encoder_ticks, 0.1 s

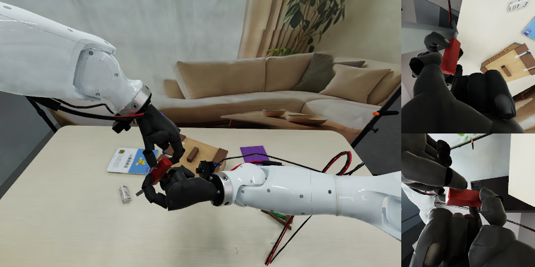R joints -25 -51 -11 -100 -99 33 -51, 321 112 317, 35 88 -31, 47 -45 -75, 18, tips 0 -135 190, -2 -163 187, -20 -127 109, -5 -129 101, 11 -125 93. L joints -55 -70 67 -101 -47 -39 -25, 344 88 347, -74 -4 -68, 62 -45 -64, 33, tips -27 115 191, -28 157 186, -33 122 110, -15 126 104, -3 128 97. Camera 82 -11 704, 72 1 -70, 0 -100 -1
1765,1473,1918,912,922,2419,1468,18,0,-135,190,-2,-163,187,-20,-127,109,-5,-129,101,11,-125,93,1420,1248,2811,897,1514,1599,1767,33,-27,115,191,-28,157,186,-33,122,110,-15,126,104,-3,128,97

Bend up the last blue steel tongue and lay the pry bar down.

1765,1473,1918,912,922,2419,1468,0,-1,-135,190,-3,-164,187,-20,-127,109,-5,-129,101,11,-125,92,1422,1259,2805,880,1528,1612,1775,36,-27,115,191,-27,156,186,-33,122,110,-15,126,104,-3,128,97
